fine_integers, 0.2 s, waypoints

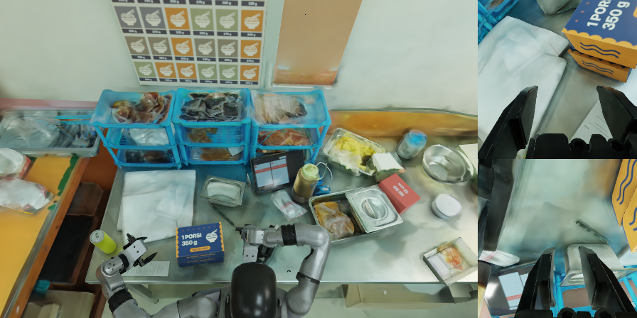R 252 23 112, 41 15 -90, -6 99 13, 25. L 175 363 125, 64 -47 -61, -73 -63 -28, 59. Camera -124 37 1131, 57 3 -82, 5 -100 1
25215,2271,11182,-399,27120,1987,2454,17545,36333,12508,23907,-12876,13236,5892

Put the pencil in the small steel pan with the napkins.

27353,5440,9398,-4105,25809,2455,2384,17554,36306,12521,23890,-12880,13254,5972
